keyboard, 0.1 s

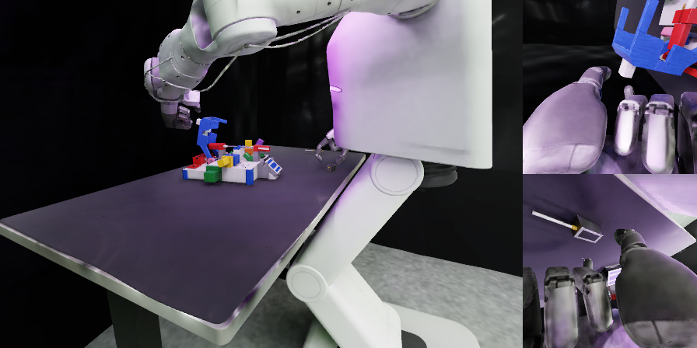R 248 203 946, -27 90 -33, 77 0 -64, 53, tips -44 -64 202, -42 -126 201, -18 -75 99, 1 -78 90, 19 -87 80. L -223 47 911, 54 33 78, -64 75 12, 35, tips -46 74 198, -44 118 198, -17 75 101, 3 76 93, 21 82 84. Camera 243, 0 26 97, 100 0 0

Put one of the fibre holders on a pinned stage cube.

R> a1 z3 L> z2
